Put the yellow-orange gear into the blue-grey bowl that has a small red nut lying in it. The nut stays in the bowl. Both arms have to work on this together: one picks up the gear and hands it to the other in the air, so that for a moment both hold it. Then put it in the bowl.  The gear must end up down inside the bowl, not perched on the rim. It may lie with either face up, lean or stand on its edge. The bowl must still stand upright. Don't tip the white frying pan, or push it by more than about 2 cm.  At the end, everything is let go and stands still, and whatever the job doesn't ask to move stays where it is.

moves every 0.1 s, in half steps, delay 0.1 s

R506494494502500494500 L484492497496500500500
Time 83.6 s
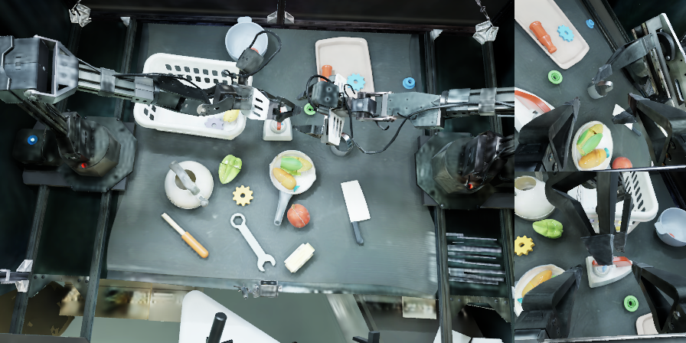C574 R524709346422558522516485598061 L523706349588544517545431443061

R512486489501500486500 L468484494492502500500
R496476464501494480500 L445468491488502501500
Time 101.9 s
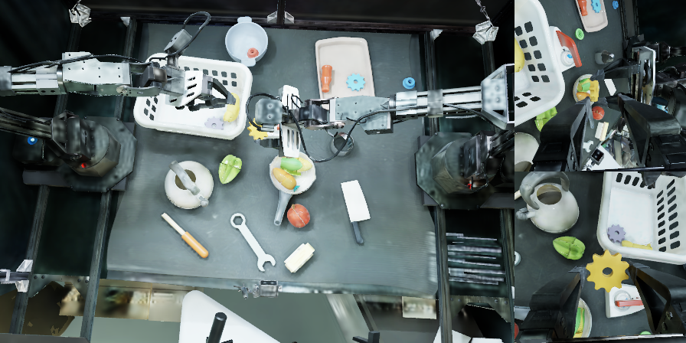C574 R501708336429569514502482598051 L488690344580559509559422479033

R504464542503506516490 L508496506
R504468540501506514490 L506496504
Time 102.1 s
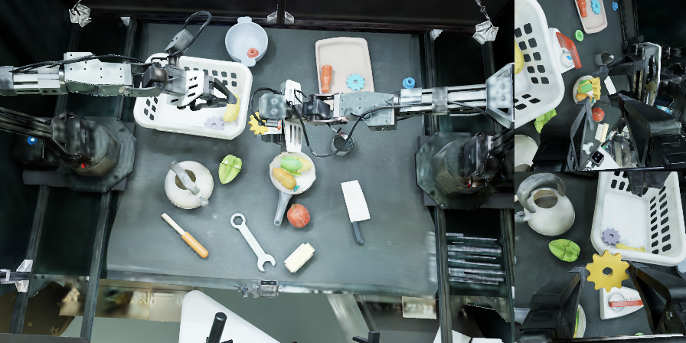C574 R501706339426566515503481598051 L488690344580559510559422479033

R504474532501506512490 L506496504
R503478528500506510490 L506494504
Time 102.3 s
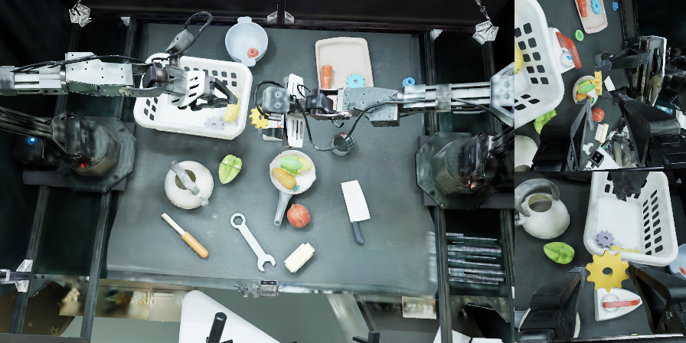C574 R502704342424563516504480598051 L489691344580559510559422479033

R501478524500504510490 L506494504
R501478524500504508490 L506494504
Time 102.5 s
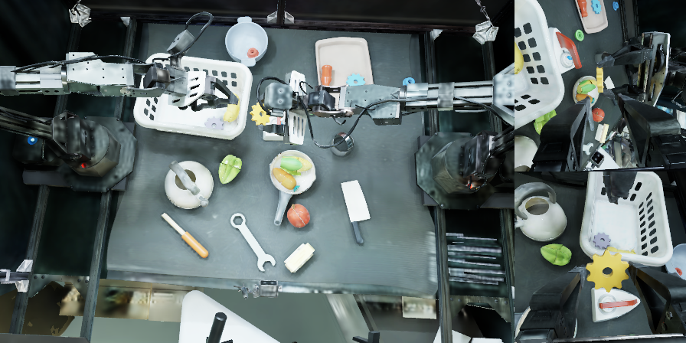C574 R502703343423562517505480598051 L489691344580559510560422479033

R501480524500504508490 L506494504
R501478526500504508490 L506492504
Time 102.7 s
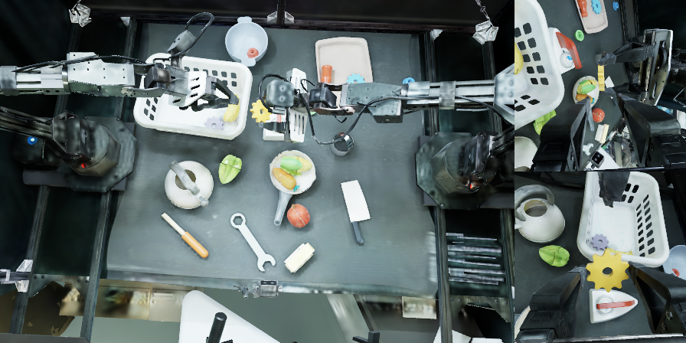C574 R502702344422561517506480598051 L489691344580559510560422479033

R501482520500504508490 L504492504
R499484514498504506490 L504490502
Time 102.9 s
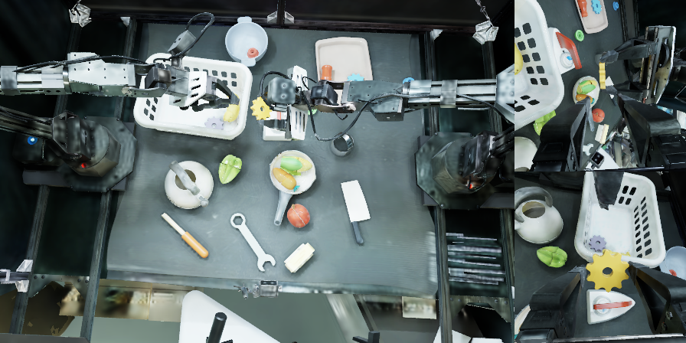C574 R502702346421559517506479598051 L489691344580559510560422479033

R498488508 L504490504
R498490510 L504490504
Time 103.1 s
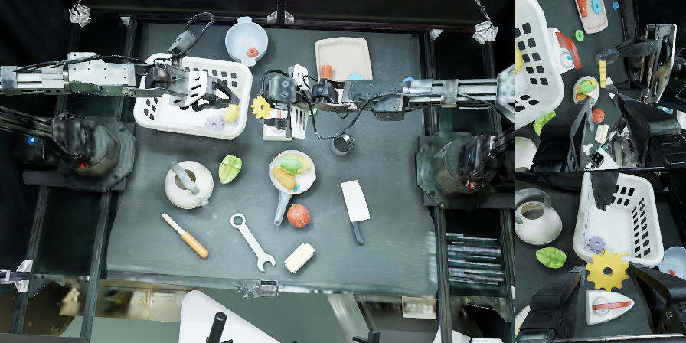C574 R503701346421559517507480598051 L490691344580559510559422479033

R498490510 L502492504
R498490510 L502496502
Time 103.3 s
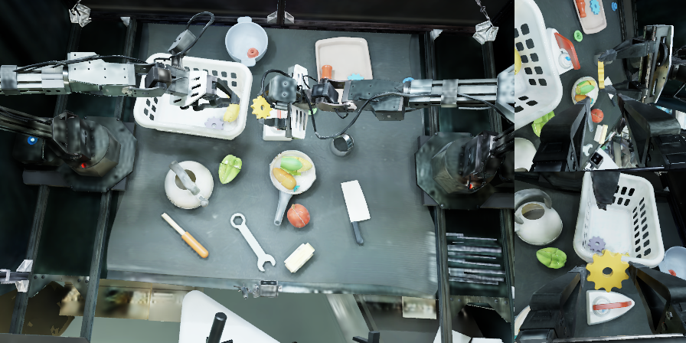C574 R503701346421559517507480598051 L490691344581558510559422479033

R498490510
R498492504
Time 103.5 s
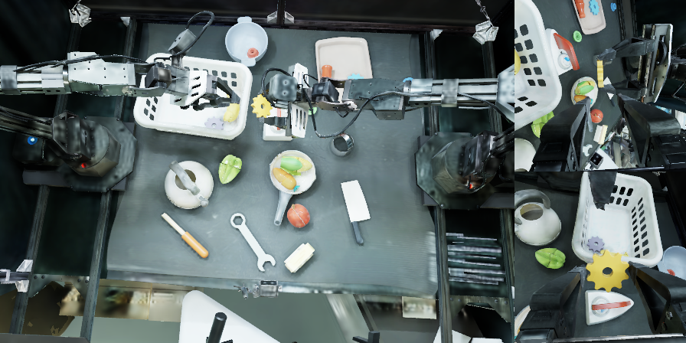C574 R503701347421559518507480598051 L490690345581558510559422479033

R498492502
R498496502
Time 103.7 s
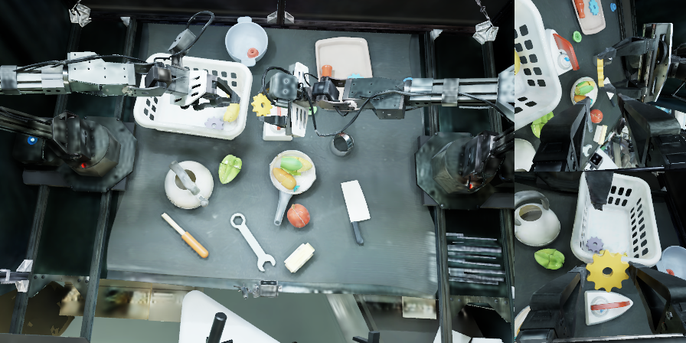C574 R503701347421558518508480598051 L490690345581558510559422479033

R498496500
hold
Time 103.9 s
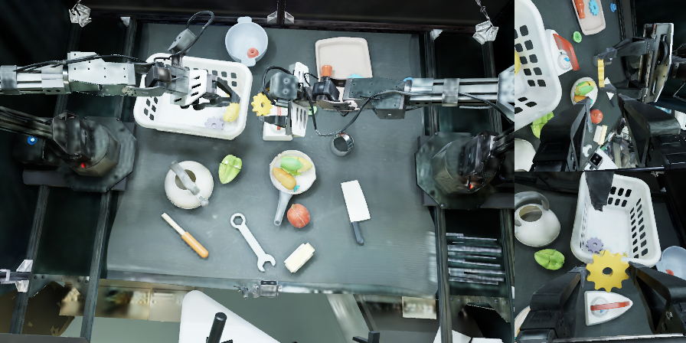C574 R503700347421558518508480598051 L490690345581558510559422479033

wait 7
L510508504
L520514507500498500500
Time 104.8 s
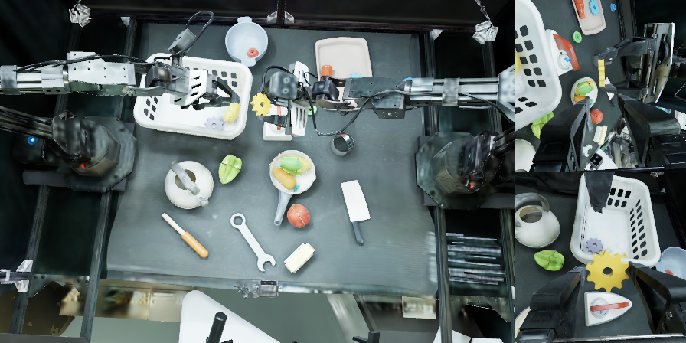C574 R502700347420558518508480598051 L490690345581558510559422479033

L535520510
L539522510498498498500
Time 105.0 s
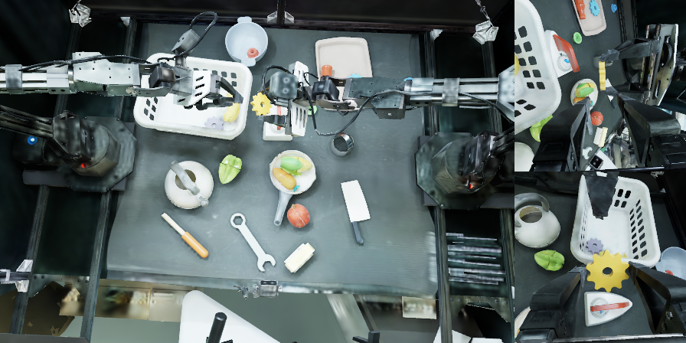C574 R502700347420558518508480598051 L492692346581558510559422479033

L537522510
L524512507
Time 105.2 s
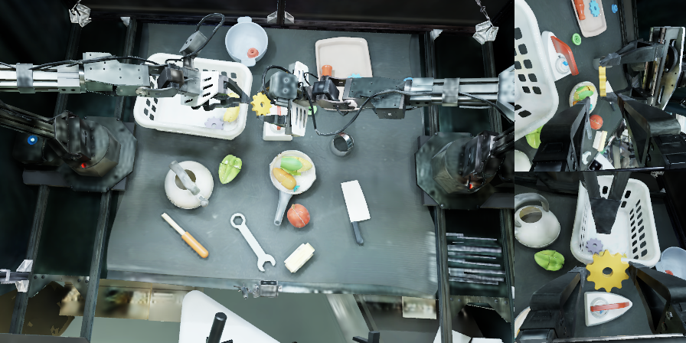C574 R502700347420558518508480598051 L496694346581558510559422480033

L520510505
L518510503
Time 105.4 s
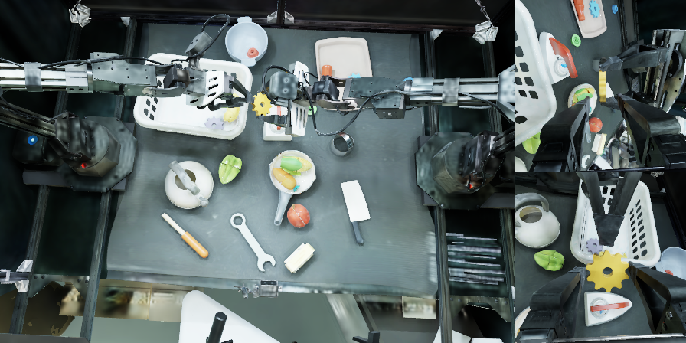C574 R502700347420558518508480598051 L498696347581558510559421481033

L518512503
L516508503
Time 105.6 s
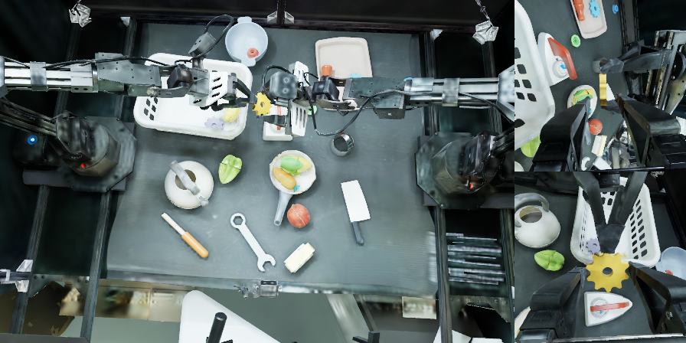C574 R502700347420558518508480598051 L500697347581558510559421481033

L514508503
L514506503
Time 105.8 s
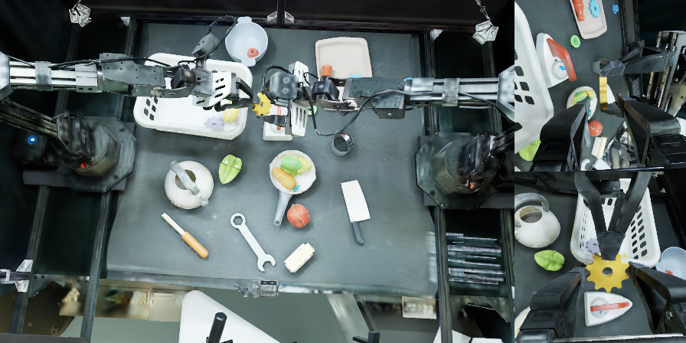C574 R502700347420558518508480598051 L501698347581558510559421481033

L514508503
L512504501
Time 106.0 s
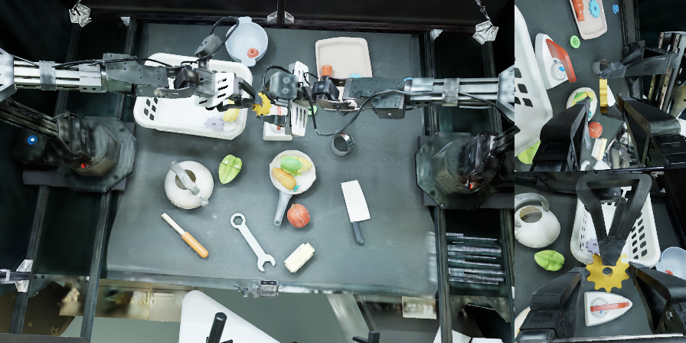C574 R502700347420558518508480598051 L502699348581558510559421481033

L506502500
hold
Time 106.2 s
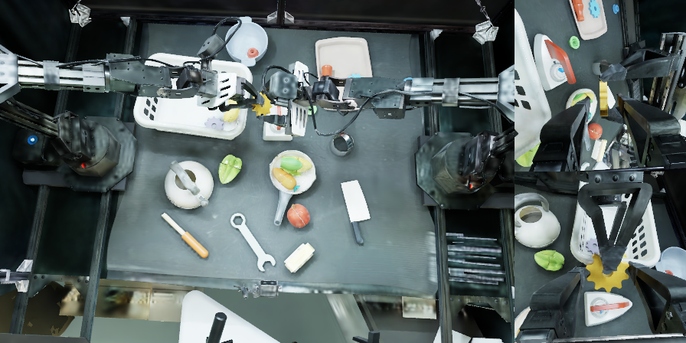C574 R502700347420558518508480598051 L503699348581558510559421481033

L500496500500500500467
L500498498500500500467
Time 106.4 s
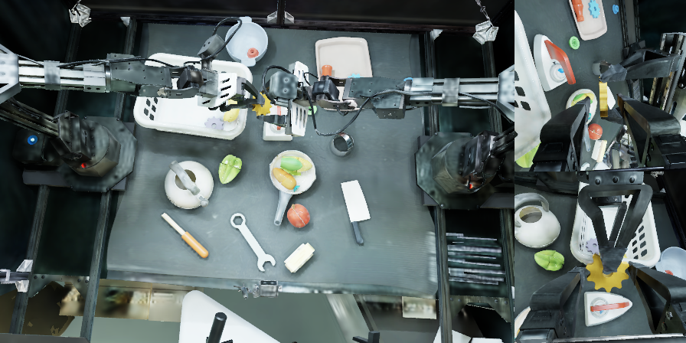C574 R502700347420558518508480598051 L503699348581558510559421481026

L500498498500500500482
L500498498500500500492
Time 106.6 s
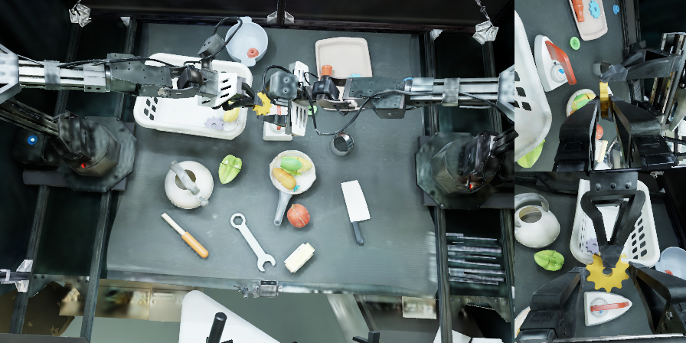C574 R503700347421558518508480598051 L503699348581558511559422480009

L500498498500500500492
L500498498500500500492
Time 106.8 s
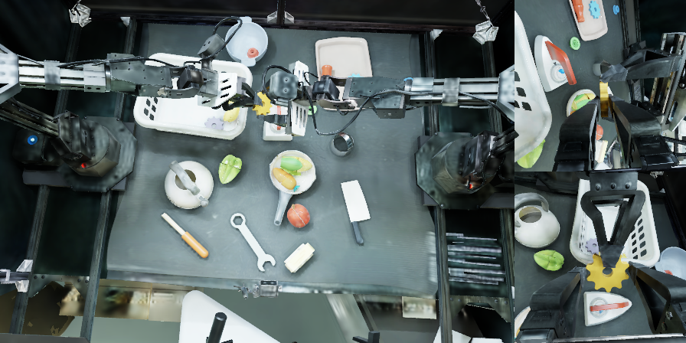C574 R503700347421558518508480598051 L503699348581558511559422480009

hold
hold
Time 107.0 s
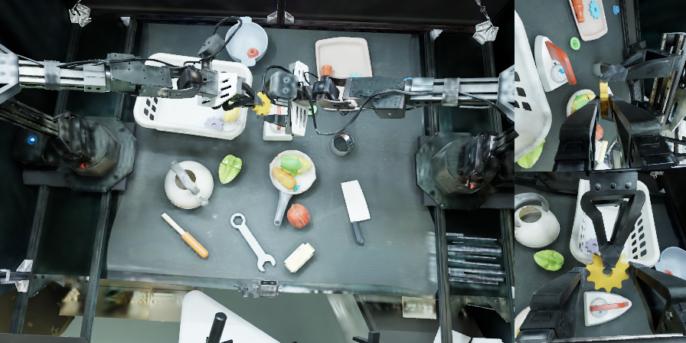C574 R503700347421558518508480598051 L503699348581558511559422480009

hold
hold
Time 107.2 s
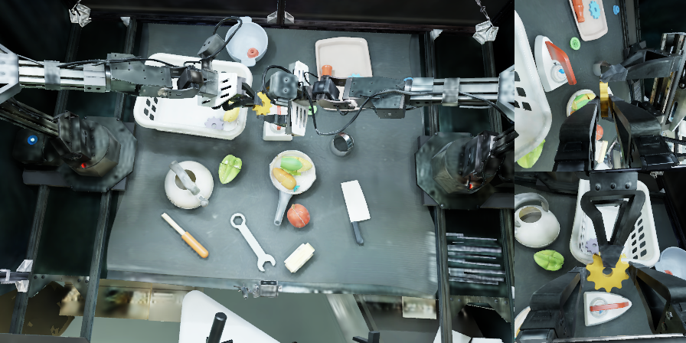C574 R503700347420558518508480598051 L503699348581558511559422480009

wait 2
R500500498500500500514
R500502498500500500510
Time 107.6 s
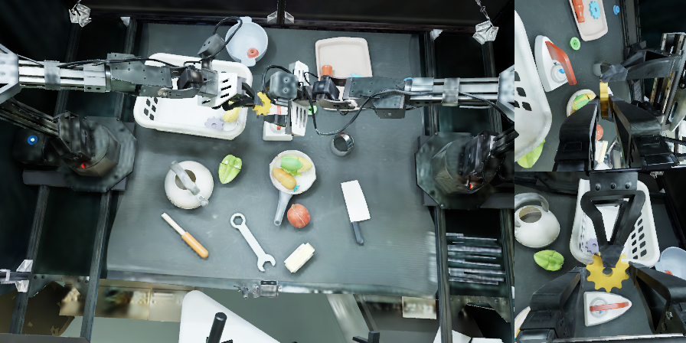C574 R503700347420558518508480598052 L503699348581558511559422481009

R500500500500500500508
hold
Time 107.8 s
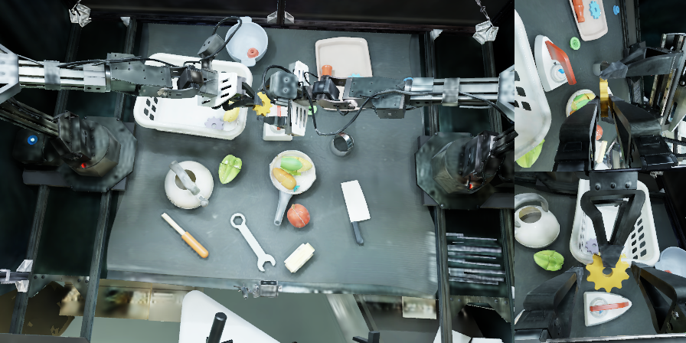C574 R503700347420558518508480598059 L503699348581558511559422481009

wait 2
R506498498
R514492495
R536476492
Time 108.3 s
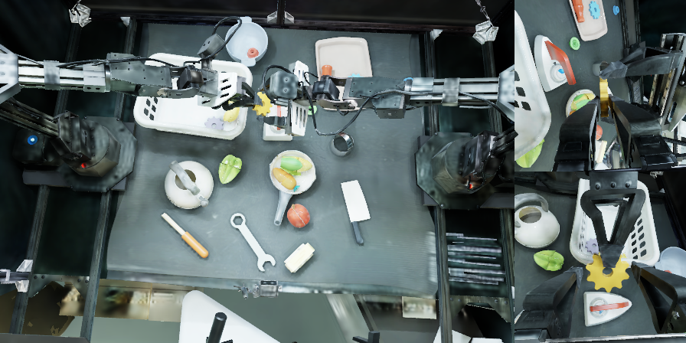C574 R503700347420558518508480598059 L503699348581558511559422481009

R557466487
R548472490498502498500 L493498530496494506492
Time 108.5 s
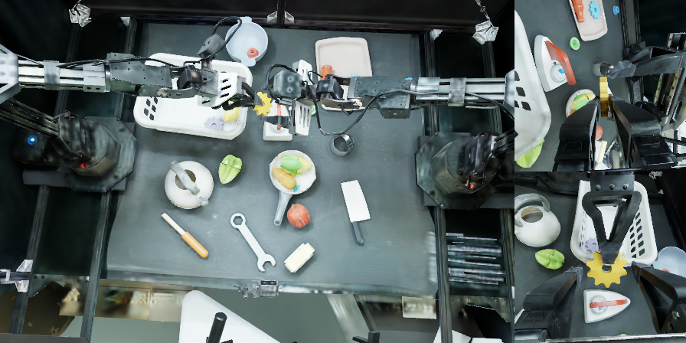C574 R505697347420557519508480598059 L503699348581558511559422481009

R530486495496504498500 L487500559493490514492
R518500497496504496500 L487502557493490512492
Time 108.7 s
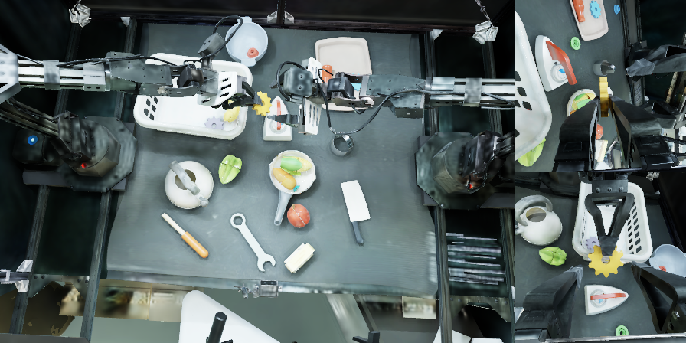C574 R509694346420557519509480598059 L503699350579560511561423481009

R516502495496504496500 L485504565491486514492
R516500495494502496500 L485506569489486519492
